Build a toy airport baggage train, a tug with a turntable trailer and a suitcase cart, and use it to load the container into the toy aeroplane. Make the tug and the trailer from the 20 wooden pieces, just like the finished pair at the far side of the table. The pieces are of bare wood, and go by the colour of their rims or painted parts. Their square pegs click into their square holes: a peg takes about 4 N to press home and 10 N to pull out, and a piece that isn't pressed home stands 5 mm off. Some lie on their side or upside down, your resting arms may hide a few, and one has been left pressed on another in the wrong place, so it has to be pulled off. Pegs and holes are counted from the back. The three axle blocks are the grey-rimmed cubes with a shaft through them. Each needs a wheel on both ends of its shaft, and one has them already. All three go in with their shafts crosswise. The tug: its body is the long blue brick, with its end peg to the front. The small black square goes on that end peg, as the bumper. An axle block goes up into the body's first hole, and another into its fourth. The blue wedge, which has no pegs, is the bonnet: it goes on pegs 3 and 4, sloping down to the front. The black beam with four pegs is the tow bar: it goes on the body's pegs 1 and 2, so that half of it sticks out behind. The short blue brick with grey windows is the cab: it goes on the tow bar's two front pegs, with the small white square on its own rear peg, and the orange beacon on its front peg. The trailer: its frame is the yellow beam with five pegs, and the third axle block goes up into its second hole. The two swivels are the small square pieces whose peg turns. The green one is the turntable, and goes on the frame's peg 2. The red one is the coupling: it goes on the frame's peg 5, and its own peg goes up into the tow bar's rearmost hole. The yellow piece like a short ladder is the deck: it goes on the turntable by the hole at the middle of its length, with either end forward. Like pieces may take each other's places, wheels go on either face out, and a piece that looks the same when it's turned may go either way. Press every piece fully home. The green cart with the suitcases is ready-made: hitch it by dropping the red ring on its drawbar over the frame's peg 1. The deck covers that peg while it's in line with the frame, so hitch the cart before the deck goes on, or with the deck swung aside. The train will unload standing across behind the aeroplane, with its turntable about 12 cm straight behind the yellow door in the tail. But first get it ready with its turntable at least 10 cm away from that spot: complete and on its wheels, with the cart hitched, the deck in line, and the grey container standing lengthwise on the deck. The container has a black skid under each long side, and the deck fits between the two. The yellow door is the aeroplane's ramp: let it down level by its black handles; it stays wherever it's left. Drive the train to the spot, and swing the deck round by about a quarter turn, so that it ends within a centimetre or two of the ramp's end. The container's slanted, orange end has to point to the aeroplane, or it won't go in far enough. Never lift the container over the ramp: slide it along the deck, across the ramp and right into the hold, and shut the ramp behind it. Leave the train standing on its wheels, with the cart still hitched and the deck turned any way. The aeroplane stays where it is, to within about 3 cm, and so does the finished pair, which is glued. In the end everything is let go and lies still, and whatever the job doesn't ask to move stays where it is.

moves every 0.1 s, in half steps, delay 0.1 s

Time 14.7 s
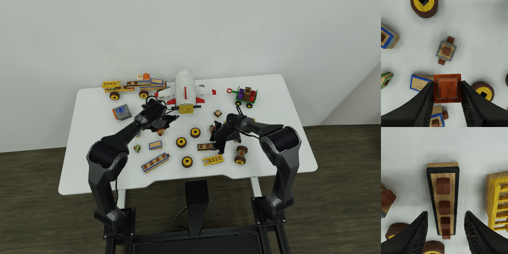C561 R525745365465594500503502400043 L464723377496597523594496534031

L444516510505454516490
L443516509507454514490
L444516510507454514490
L443518509508454516490
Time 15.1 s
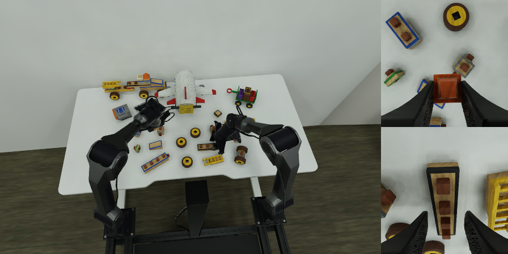C561 R525745365465594500503502400043 L456723379484595525581498559031

L442520507508454516490
L443520509510454515490
L442520507513454516490
L442526507513454516490
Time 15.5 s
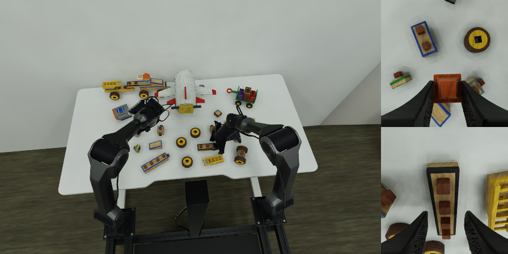C561 R525745365465594500503502400043 L448725381472592526562497578031

L446530505511460517490
L457530500504470514490
L467534493499480513490
L473534492498488511490
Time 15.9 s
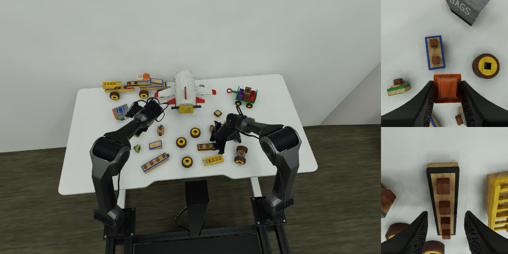C561 R525745365465594500503502400043 L442727382462589525544493590031

L477534491495492511490
L478532493495494511490
L482532495497494509490
L482530495497494509490
